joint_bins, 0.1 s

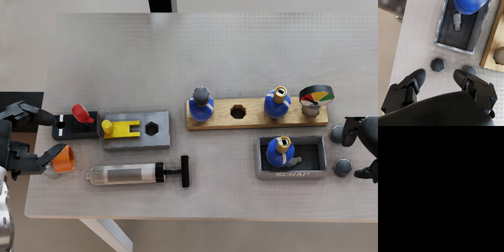R joints -41 -69 81 28 11 -9 -19, 293 -269 51, -7 26 -96, 96 28 1, 45, tips -13 55 130, -15 109 127, -47 42 59. L joints 4 41 19 -29 -10 50 -13, 281 232 186, 37 -79 -49, 91 42 -1, 37, tips 8 61 125, 9 106 132, 45 42 56. Camera 8 -4 865, 39 4 -92, 2 -100 -3

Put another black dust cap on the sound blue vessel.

128 127 128 127 128 129 128 135 128 128 128 128 128 128 128 128 128 128 128 128 128 128 128 128 112 128 128 128 128 128 128 128 128 128
